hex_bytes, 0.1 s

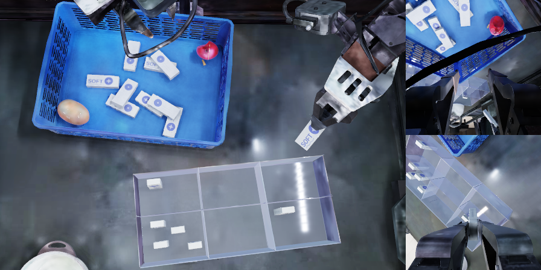R 186 525 157, -30 91 -29, 66 41 63, 8. L -42 531 307, 39 90 -22, 74 -15 66, 35. Camera 729, 4 97 24, 100 -4 0

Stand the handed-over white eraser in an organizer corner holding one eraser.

71A7328977357D55C1FFF8C57D583C8998E29FC715
